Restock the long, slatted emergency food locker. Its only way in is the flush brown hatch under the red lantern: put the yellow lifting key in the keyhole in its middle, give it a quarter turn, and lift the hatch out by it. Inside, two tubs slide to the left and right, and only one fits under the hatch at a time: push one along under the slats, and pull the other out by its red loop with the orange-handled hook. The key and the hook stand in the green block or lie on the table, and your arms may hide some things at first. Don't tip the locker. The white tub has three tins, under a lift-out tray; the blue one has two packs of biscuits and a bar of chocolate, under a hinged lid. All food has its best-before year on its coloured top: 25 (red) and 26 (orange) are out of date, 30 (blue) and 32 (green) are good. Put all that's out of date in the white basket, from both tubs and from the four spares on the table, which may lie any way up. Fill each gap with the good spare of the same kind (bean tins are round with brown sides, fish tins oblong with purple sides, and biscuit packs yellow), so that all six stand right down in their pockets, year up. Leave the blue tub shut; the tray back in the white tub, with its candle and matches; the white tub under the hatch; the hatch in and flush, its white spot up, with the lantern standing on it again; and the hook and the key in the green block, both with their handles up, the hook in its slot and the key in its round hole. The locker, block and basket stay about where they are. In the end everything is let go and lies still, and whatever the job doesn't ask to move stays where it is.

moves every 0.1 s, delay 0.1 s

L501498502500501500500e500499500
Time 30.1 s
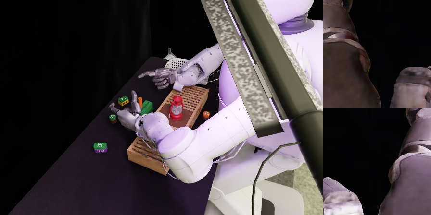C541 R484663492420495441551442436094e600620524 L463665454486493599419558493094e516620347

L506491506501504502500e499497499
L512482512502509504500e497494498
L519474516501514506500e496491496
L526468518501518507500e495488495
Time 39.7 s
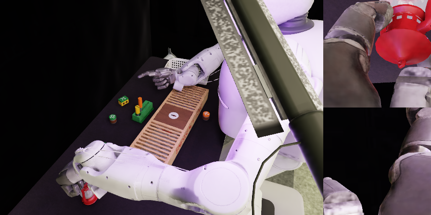C541 R484663492420495441551442436094e600620524 L439676358503600504400503499037e533612314

L500500500500500500521
hold
hold
hold
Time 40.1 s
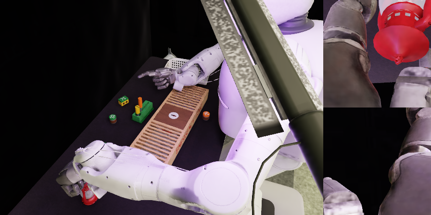C541 R484663492420495441551442436094e600620524 L439676358503600504400503499059e533611314

hold
L500484500
L500469500
L499466499
L500471499
L499484499
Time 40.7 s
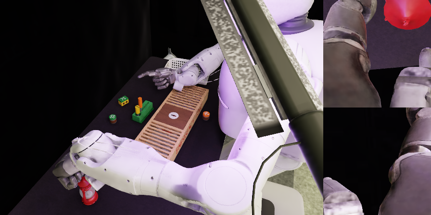C541 R484663492420495441551442436094e600620524 L439663358503600504400503499059e534608312

L499496499
hold
hold
R500489499500500500494
R500477498500500500494
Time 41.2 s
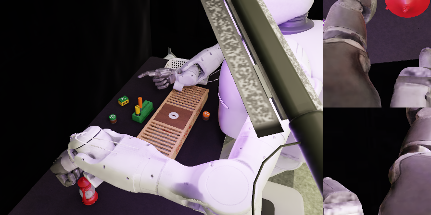C541 R484661492420495441551442436092e601619525 L439662358503600504400503499059e534607312

R499475498500500500479
R498479496500500500482
R498483495500500500474
R499486494500500500483
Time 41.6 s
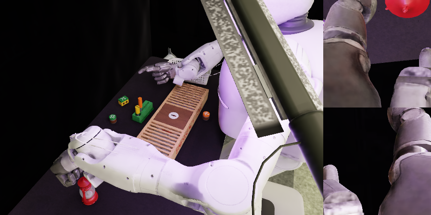C541 R483652490420495440551442436059e602616527 L439662358503600504400503499059e534607312

R499489494500500500475
R498489494500500500483
R499494497500501500493
hold
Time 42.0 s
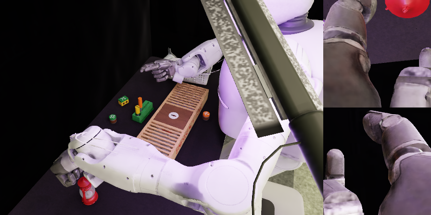C541 R483648488420495441551442436032e601615528 L439662358503600504400503499059e534607312

hold
hold
hold
R499499498501499500500e499499500
R497497490502496501500e496499499
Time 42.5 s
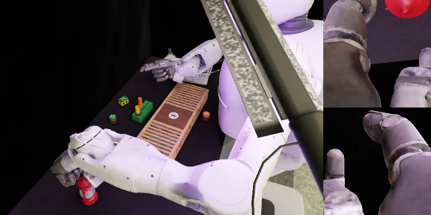C541 R483648488420495441551443436032e600615527 L439662358503600504400503499059e534607312

R496496479504491502500e491499498
R495495469507487503500e487498497
R494495461509484504500e483498495
R495497453511481504500e480497494
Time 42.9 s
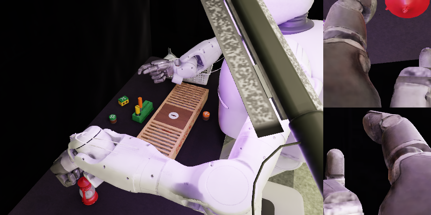C541 R481646476432498427564451441032e596614526 L439662358503600504400503499059e534607312

R498499448514478504500e477495492
R501503445518475504500e476493491
R505509445521474503500e474491490
R508515448524474503500e473489488
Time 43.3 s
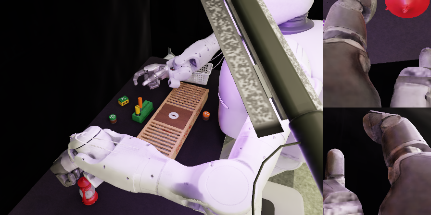C541 R481647453461517409585469458032e586611522 L439662358503600504400503499059e534607312

R510521454527474503500e472488487
R511527462530475502500e472486486
R511531473532476502500e473484485
R508533485534478503500e474483484
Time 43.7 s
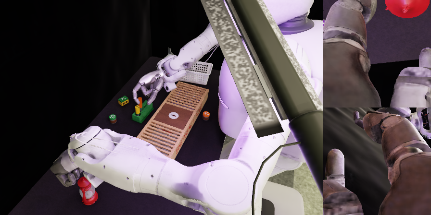C541 R486658437494556417597485483032e574605517 L439662358503600504400503499059e534607312

R504532497536480503500e476482483
R499529508537483504500e478481483
R493525518536486505500e480481483
R489519524535488506500e482482483
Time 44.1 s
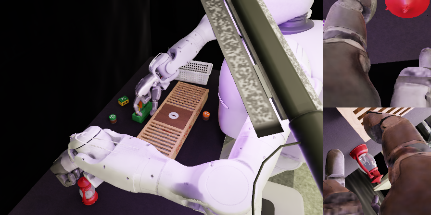C541 R486671439507591459600494504032e565598510 L439662358503600504400503499059e534607312

R485511528533490506500e485484484
R483504528529492506500e488485485
R483499527525494506500e490487487
R485497523521496506500e492489490
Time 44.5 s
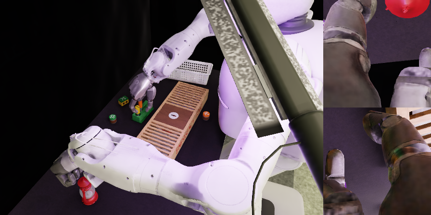C541 R479674451501600502599498515032e560592504 L439662358503600504400503499059e534607312

R488496517515497504500e495492492
R493497509509498502500e497496495
R497499503503500501500e499499498
hold
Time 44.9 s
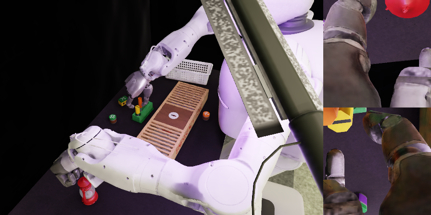C541 R476673456497599517598500518032e558589501 L439662358503600504400503499059e534607312

hold
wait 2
R499503502
R499506503
R500507502
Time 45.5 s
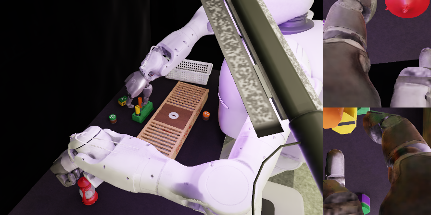C541 R476674457497599517599500517032e558590501 L439662358503600504400503499059e534607312

R499507501500499500500
R499506501
R500505501
R500505501
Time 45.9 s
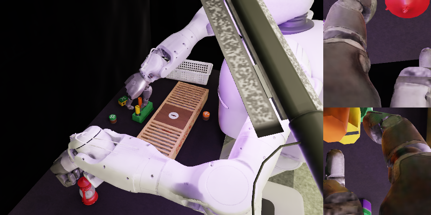C541 R475676457497599517598500517032e557591501 L439662358503600504400503499059e534607312

R500504500
R500503500
R499503501
R499504501
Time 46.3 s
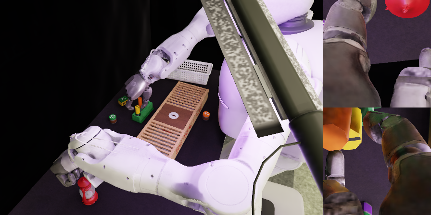C541 R475678458497599517598500517032e557592501 L439662358503600504400503499059e534607312

R500504500500499501500
R500504500e502507502
R500503501e502507502
R500504501
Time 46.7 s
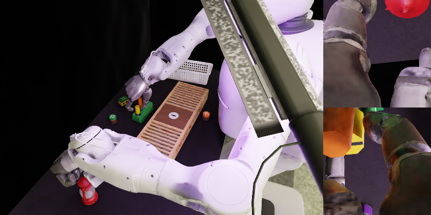C541 R475679458496599516598501518032e558594501 L439662358503600504400503499059e534607312

R500504501
R500503501
R500503501
R500504500
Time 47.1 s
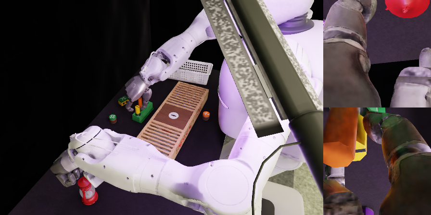C541 R475681459496599517598501518032e558595501 L439662358503600504400503499059e534607312

R500502500
hold
hold
hold
R500500500500500500468
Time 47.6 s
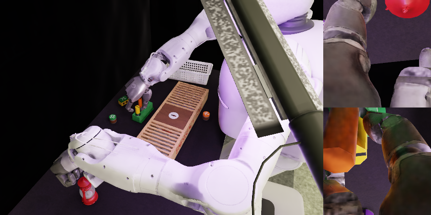C541 R475681459496599516598501518032e558595500 L439662358503600504400503499059e534607312

R500500500500500500468
R500500500500500500485
R500500500500500500485
R500500500500500500485
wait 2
R500488500
R500475500
